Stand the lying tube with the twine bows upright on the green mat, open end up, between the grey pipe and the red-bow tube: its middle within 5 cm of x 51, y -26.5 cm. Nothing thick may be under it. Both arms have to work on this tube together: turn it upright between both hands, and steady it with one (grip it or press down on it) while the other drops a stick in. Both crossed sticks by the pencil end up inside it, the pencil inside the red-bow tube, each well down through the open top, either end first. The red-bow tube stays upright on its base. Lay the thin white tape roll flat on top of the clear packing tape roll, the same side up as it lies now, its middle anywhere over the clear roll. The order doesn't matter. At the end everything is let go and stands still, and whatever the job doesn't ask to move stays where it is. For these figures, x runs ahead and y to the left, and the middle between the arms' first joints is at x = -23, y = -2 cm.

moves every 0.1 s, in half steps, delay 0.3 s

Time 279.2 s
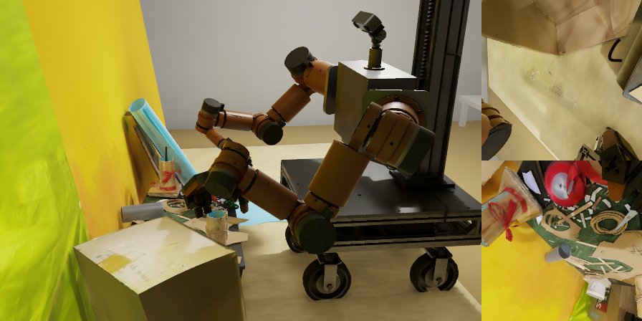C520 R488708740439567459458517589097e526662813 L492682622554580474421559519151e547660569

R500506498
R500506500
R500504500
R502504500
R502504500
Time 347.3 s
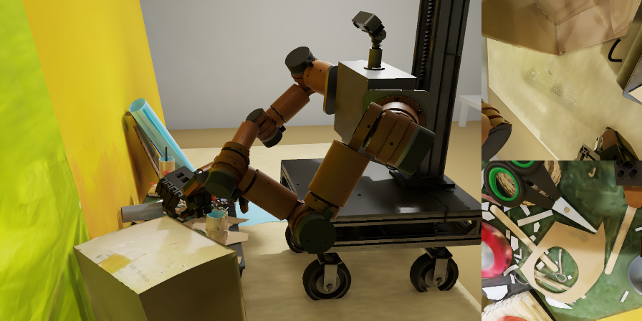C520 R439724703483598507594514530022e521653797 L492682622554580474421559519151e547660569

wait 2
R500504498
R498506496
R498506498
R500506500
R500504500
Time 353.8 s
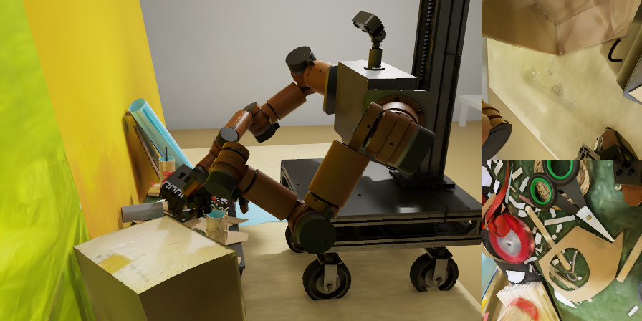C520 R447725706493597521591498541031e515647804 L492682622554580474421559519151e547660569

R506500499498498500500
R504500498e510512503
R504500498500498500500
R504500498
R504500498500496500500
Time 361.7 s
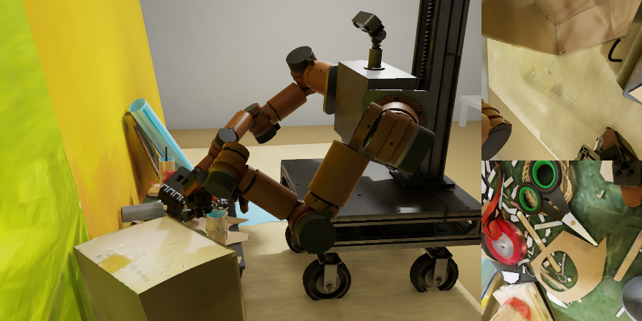C520 R446725701494597524592496539031e515646796 L492682622554580474421559519151e547660569

R496500496502508500500
R496498496500508500500
R496498496500512498500
R499498494500512498500
R498498496500508500500
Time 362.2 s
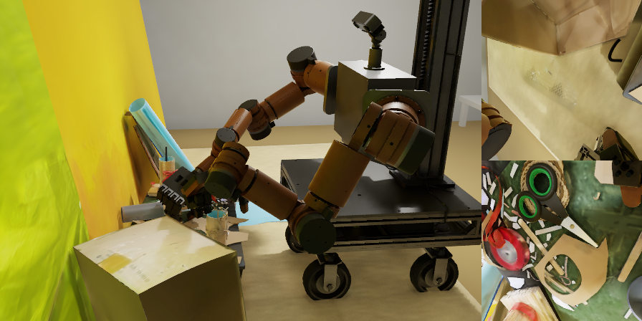C520 R445726701497597525595495531031e513641793 L492682622554580474421559519151e547660569

R498498496500508500500
R496498496500510498500
R497498494500512498500
R499498494500506500500e511512493
R502500496e508514503
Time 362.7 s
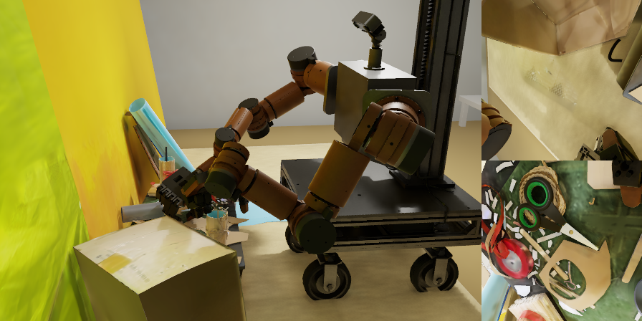C520 R444726700501597526598494521031e513639789 L492682622554580474421559519151e547660569

hold
hold
hold
hold
hold
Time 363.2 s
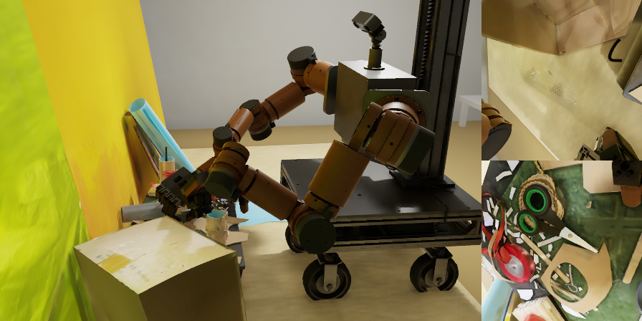C520 R444726700502597526598493517031e514640788 L492682622554580474421559519151e547660569

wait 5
R500500500500504500500
R502498502500508500500
R504498502500510500500
R502500502500512500500
R504500502502510500500e514518497
R504500502502510500500e516522500
R508502501498512498500
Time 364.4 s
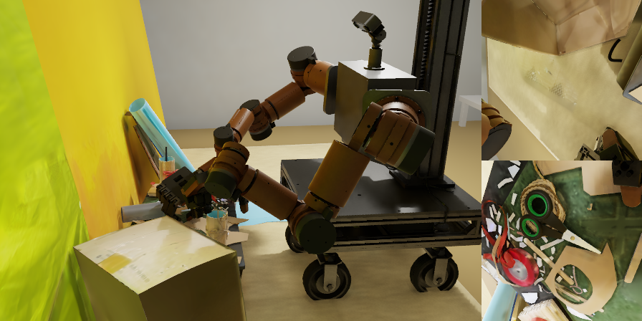C520 R444725700503597526599493511031e514640787 L492682622554580474421559519151e547660569

R506502503500510500500
R504502502500512498500
R504500502500512498500
R504500502500508500500e517520496
Re516520502
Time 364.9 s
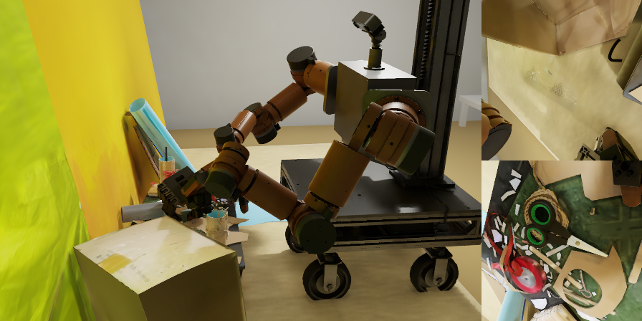C520 R445725701506596526600494502031e517643786 L492682622554580474421559519151e547660569

R506504499
hold
hold
hold
hold
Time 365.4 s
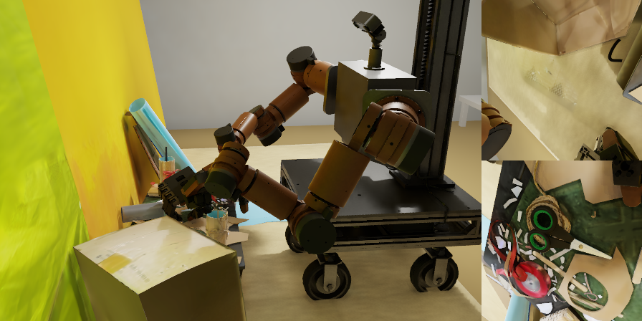C520 R445725701507596526600494498031e519646785 L492682622554580474421559519151e547660569

hold
R500496500
R500490500
R500492500500492500500
R500494500500482500500
R500498502500474502500e494514540
R500500502500468502500e492508539
R502502502498468500500
R498500504500468502500
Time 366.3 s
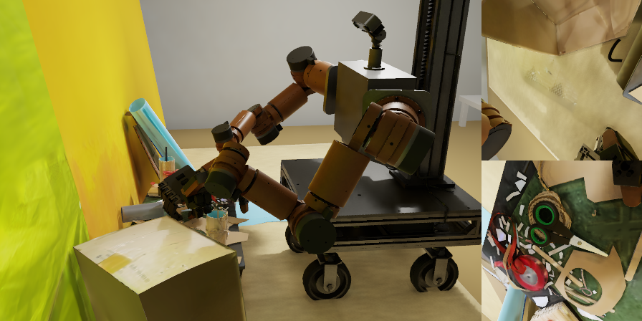C520 R446724701504596527600494508031e517645789 L492682622554580474421559519151e547660569

R498500504500468502500
R498500504500466502500
R498500504502470502500
R498500502500472500500
R498498500500476500500
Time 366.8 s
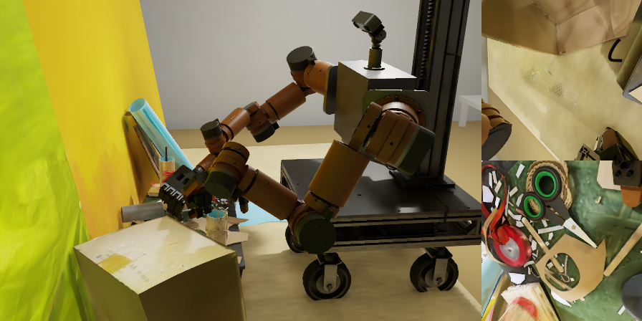C520 R447724700494597525592495539031e514644796 L492682622554580474421559519151e547660569

R498498500500482500500e509502473
R500498498500490500500e508508485
R505500494
hold
hold
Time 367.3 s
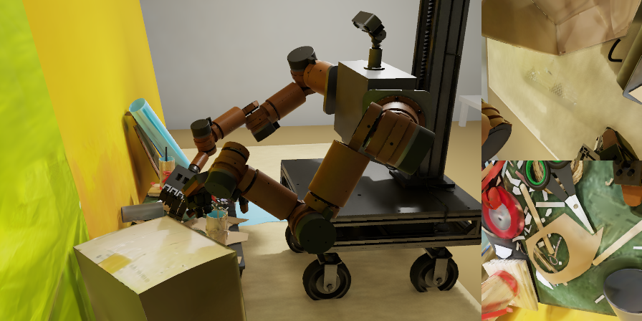C520 R446724701487596524581496559031e513642791 L492682622554580474421559519151e547660569

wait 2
R500500498
R502500496
R502500496
R502500496
R502500496
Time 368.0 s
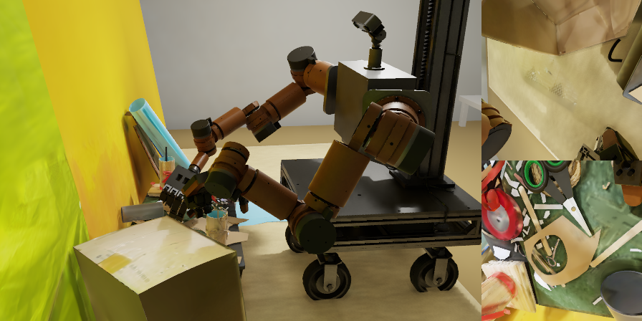C520 R446724701488596524581496559031e514642790 L492682622554580474421559519151e547660569

R502502496
R502502496
R502500496
hold
hold
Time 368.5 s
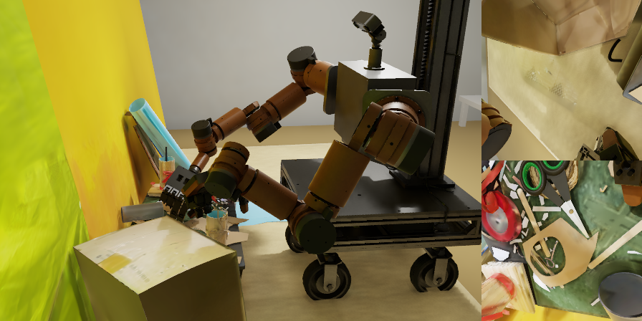C520 R447724700488596524581496559031e514642790 L492682622554580474421559519151e547660569

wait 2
R500502500
R500504500
R500504498
hold
R502502500
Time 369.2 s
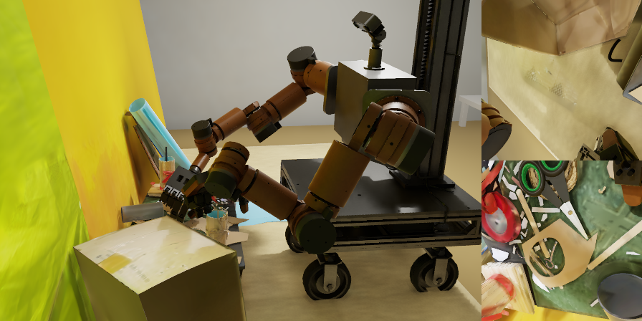C520 R447724700488596524581496559031e514642789 L492682622554580474421559519151e547660569

R500504500
hold
Re502504504
Re501506508
hold
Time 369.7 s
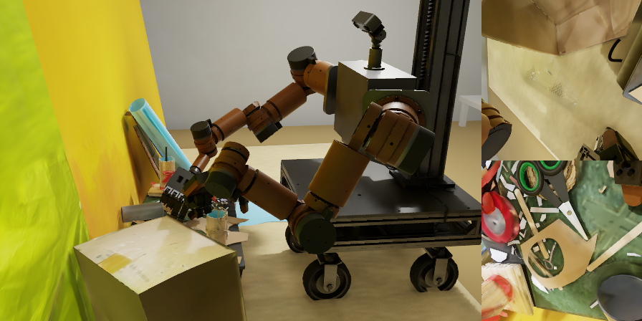C520 R447725699488596524581496559031e515642788 L492682622554580474421559519151e547660569

hold
hold
hold
hold
hold
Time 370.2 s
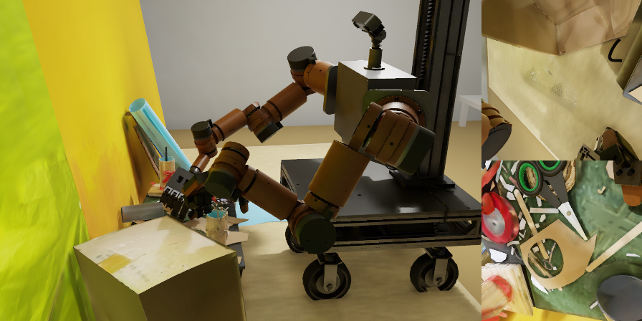C520 R447725699488596524581496559031e515643788 L492682622554580474421559519151e547660569

hold
R500496502
R500492502
R498496504
R497500506
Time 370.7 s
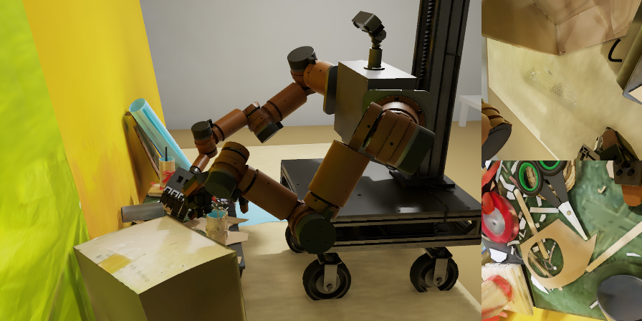C520 R447725699488596524581496559031e515643788 L492682622554580474421559519151e547660569

R498500504
R498500504
R496498504
R498498504
R498500502
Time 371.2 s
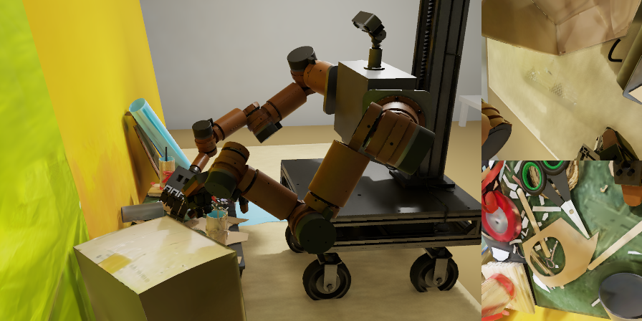C520 R447724700488596524581496559031e514643790 L492682622554580474421559519151e547660569

R500504502
R500504500
R500504500
R500504500
R500504500
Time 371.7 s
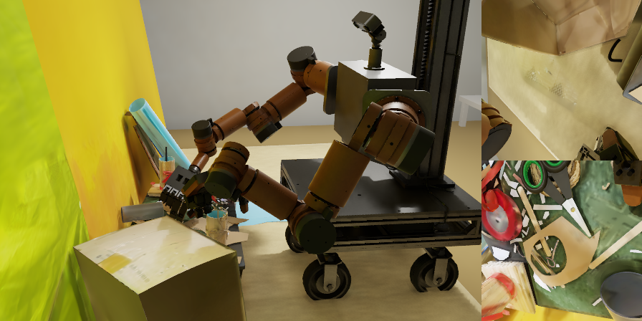C520 R446725701488596524581496559031e514643790 L492682622554580474421559519151e547660569

hold
hold
hold
hold
hold
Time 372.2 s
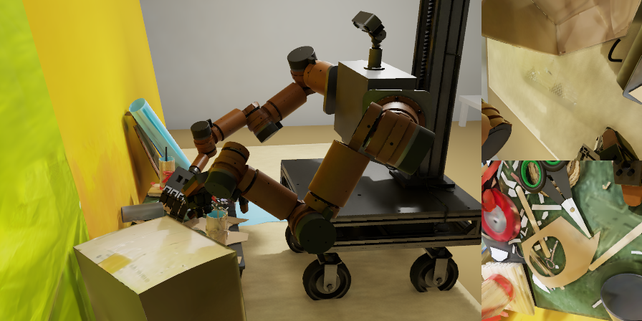C520 R447725701488596524581496559031e515643789 L492682622554580474421559519151e547660569

R500502500
R500502498506500503500
R502500496514500505500
R502500498517498508500
R500500500517498508500
R500500498517498506500
R500500498517496506500
R500500498510498505500
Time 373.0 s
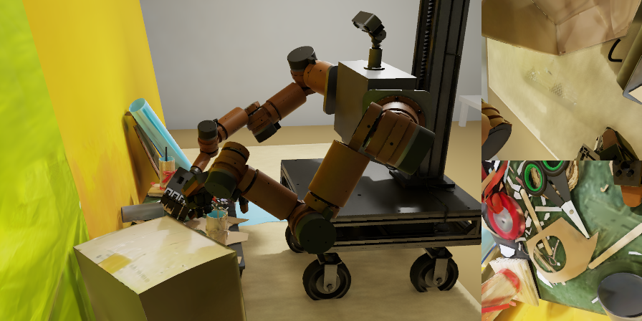C520 R447725700485593533581493558031e514642788 L492682622554580474421559519151e547660569

hold
hold
hold
hold
R500500498502498500500
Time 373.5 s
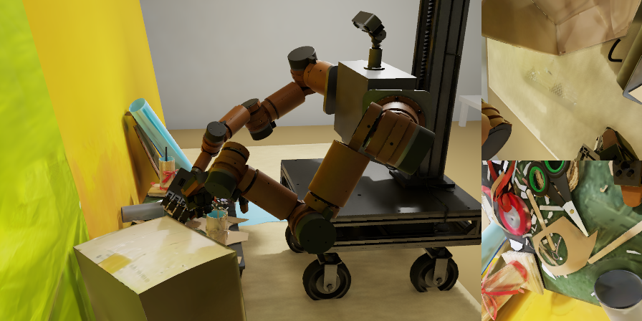C520 R447725699481589541581490558031e514638785 L492682622554580474421559519151e547660569

hold
R502500496502498502500
hold
hold
hold
hold
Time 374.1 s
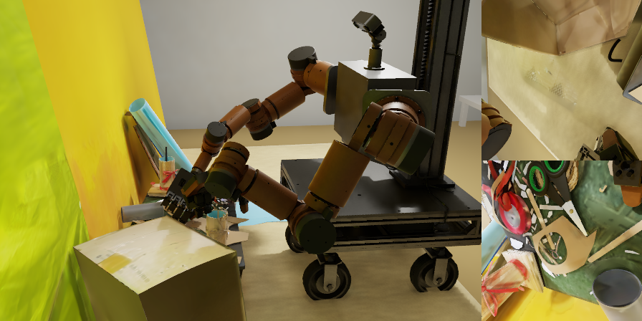C520 R447726699480589542580490559031e514638785 L492682622554580474421559519151e547660569

hold
R500496498
R500490500496500498500
R500490502488504495500
R500494502481508492500
R500498502479514492500
R502502500481518490500
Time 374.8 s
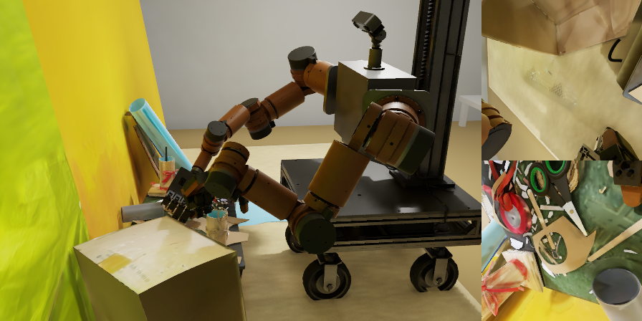C520 R448724699481590539580491559031e513638787 L492682622554580474421559519151e547660569

R502502500487522493500
R502502500488528495500
R504504502494524497500
R504504498496524498500
R500502498500518500500
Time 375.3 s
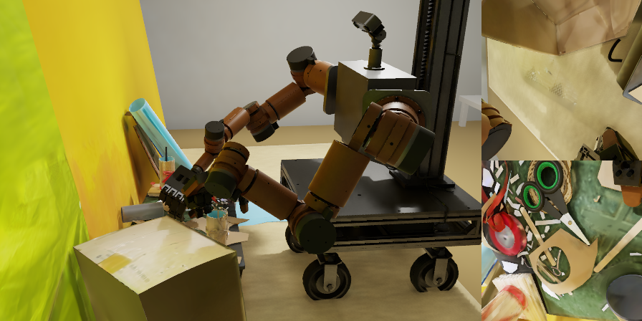C520 R447723699494596526589494545031e513643794 L492682622554580474421559519151e547660569

R502502498500510498500
hold
hold
hold
hold
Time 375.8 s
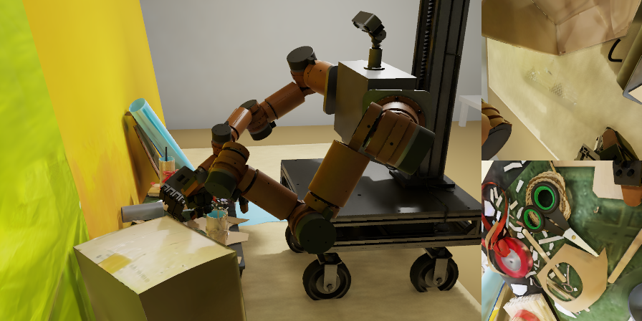C520 R448724699500597524595493530031e513642795 L492682622554580474421559519151e547660569

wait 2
R500500498
R500500496
R500500496
hold
R500502500
hold
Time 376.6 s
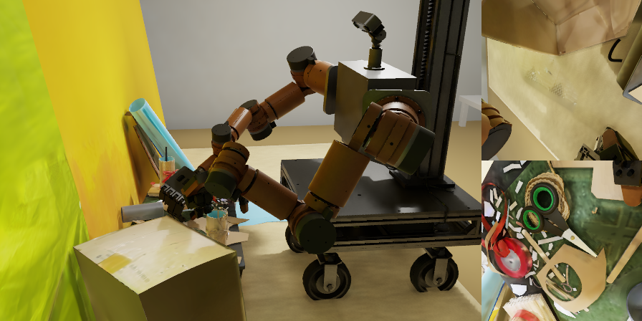C520 R448724699500597524595493530031e513642794 L492682622554580474421559519151e547660569

R500502500
R500504500
hold
hold
hold
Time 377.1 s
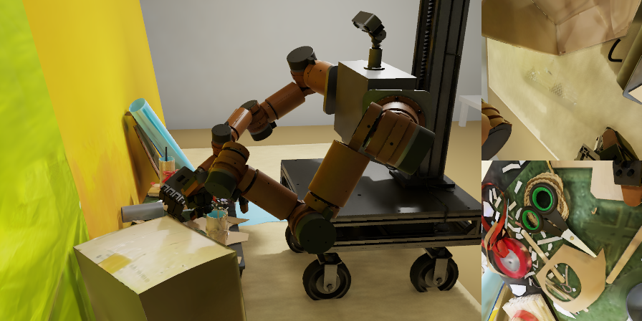C520 R448725699500597524595493530031e513642794 L492682622554580474421559519151e547660569

hold
hold
R498502498
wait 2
R500502500
hold
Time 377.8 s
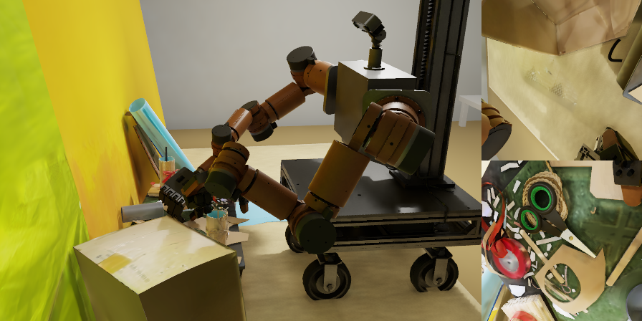C520 R448725698500597524595493530031e514643793 L492682622554580474421559519151e547660569

hold
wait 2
R500500498504500500500
R500500498508500501500
R500500498510500501500
R500500498510500501500
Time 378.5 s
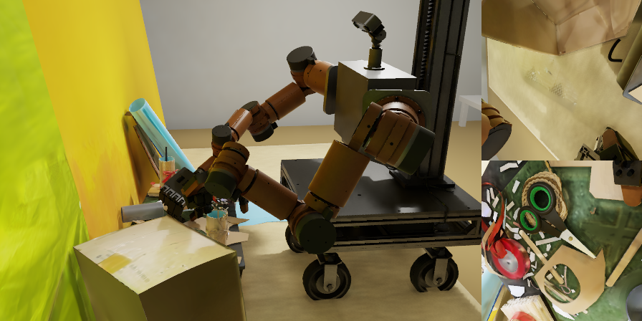C520 R448725698500597524595493530031e514642793 L492682622554580474421559519151e547660569

hold
hold
hold
hold
hold
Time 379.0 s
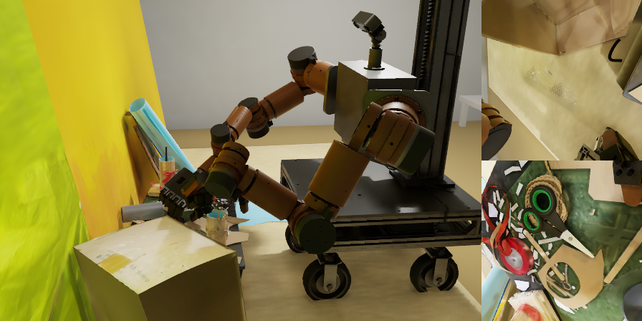C520 R448725698499595530595491529031e512638789 L492682622554580474421559519151e547660569

hold
hold
hold
hold
R502486502494502499507
